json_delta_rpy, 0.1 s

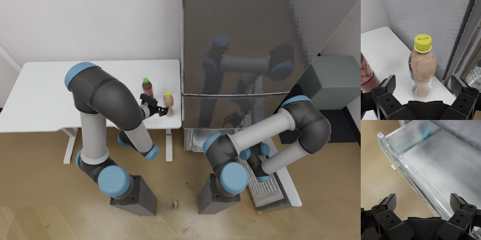R 343 -397 184, 38 52 -77, 76 -65 -6, 85. L 444 75 607, 66 -48 -57, -59 -81 0, 85. Camera -191 -20 1560, 49 -1 -87, -2 -100 0

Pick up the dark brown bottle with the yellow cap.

{"right": {"position": {"x": 8.9, "y": 15.1, "z": -4.2}, "rotation": {"roll": 5.3, "pitch": 0.1, "yaw": -4.3}}}
